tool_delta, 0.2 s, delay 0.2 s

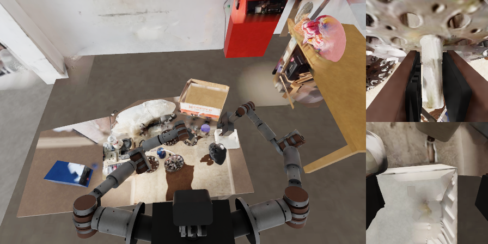R 246 1224 602, -30 95 2, 3 -1 100, 72. L -4 1168 517, 13 98 14, 78 -1 -62, 14. Camera 1336, -2 88 48, 100 2 0

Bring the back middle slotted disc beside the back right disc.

R497498503500499500501 L438577536496499519486
